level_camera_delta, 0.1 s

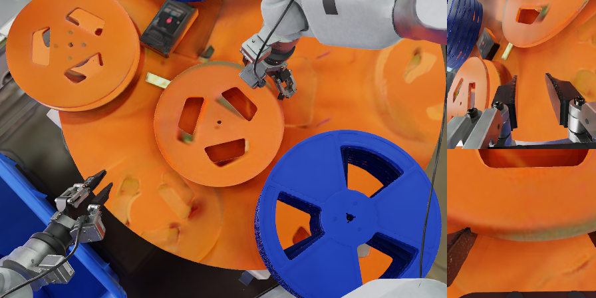R 88 1190 426, -8 99 -7, -68 0 73, 100. L -229 1080 191, 40 53 75, 32 68 -65, 26. Camera 1206, 0 97 23, 100 0 0

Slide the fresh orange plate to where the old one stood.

R451500460496494504500 L542503459479519489501
